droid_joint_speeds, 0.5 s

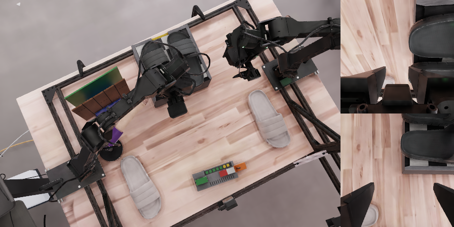R joints -20 69 76 -70 -8 -15, 70 -199 268, 2 47 -88, 100 -6 -1, 79. L joints 14 118 120 -76 13 20, 70 13 221, -15 -31 -94, 98 -15 -11, 37. Camera -164 170 1386, 16 -9 -98, -45 -89 1

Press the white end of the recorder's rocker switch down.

[0.96, -0.50, -0.33, 0.06, 0.27, 0.48, 0.00, -0.62, 0.12, -0.05, 0.23, -0.27, -0.50, 0.88]
